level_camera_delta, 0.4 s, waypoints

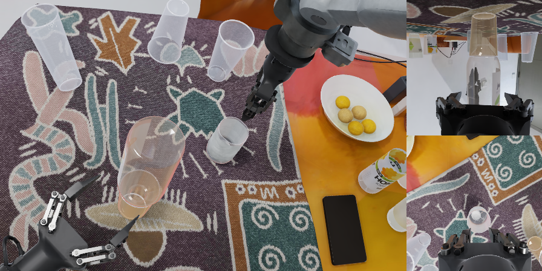R 275 671 456, -1 100 0, -39 0 -92, 37. L 54 683 267, 67 -10 73, -73 1 68, 88. Camera 845, 24 84 49, 96 -27 0

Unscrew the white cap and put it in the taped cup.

R499496501502499499499 L496485496501502500501
